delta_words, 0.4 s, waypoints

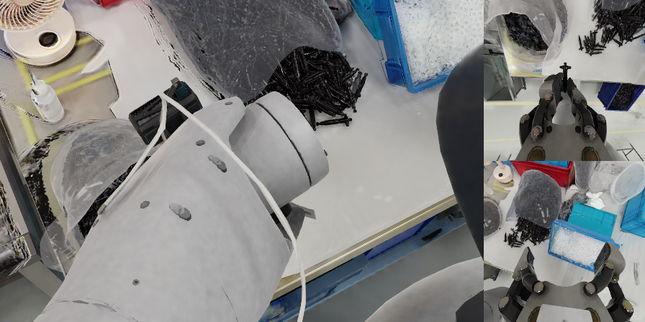R 314 584 570, -56 62 55, 70 -1 71, 121. L -15 635 259, -8 95 30, 82 -11 56, 7. Camera 843, 0 90 43, 100 0 0

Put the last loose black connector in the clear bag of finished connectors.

L left 66 down 17 near 33 tipaway 5 ccw 7 tipright 6 close 7
